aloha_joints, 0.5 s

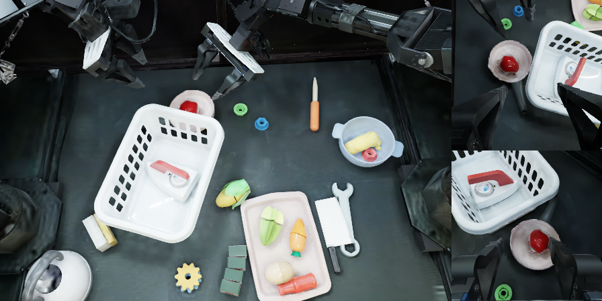R joints -42 33 -17 44 66 83, 253 41 142, -33 58 -75, 79 61 12, 56. L joints 57 -4 18 -38 66 67, 243 167 211, -14 -60 -79, -99 3 15, 61. Camera -226 4 791, 44 0 -90, -4 -100 -2
[1.000, -0.075, 0.320, -0.669, 1.145, 1.174, 0.99, -0.735, 0.568, -0.303, 0.771, 1.144, 1.451, 0.91]

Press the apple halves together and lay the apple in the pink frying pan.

[1.000, -0.075, 0.320, -0.669, 1.145, 1.174, 1.00, -0.738, 0.561, -0.302, 0.771, 1.144, 1.454, 0.90]
